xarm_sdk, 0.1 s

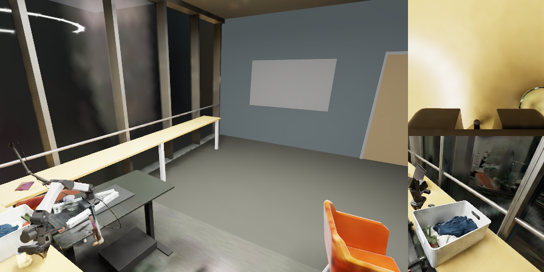R 412 295 21, 22 21 -95, 69 -72 0, 7. Camera 598 1672 1090, -74 -60 -30, -63 78 0
arm.set_servo_cartesian([412.0, 295.2, 20.9, -180.0, -17.7, 44.0])
arm.set_gripper_position(78)

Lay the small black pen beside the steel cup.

arm.set_servo_cartesian([416.5, 298.1, 14.9, -180.3, -18.8, 45.6])
arm.set_gripper_position(0)
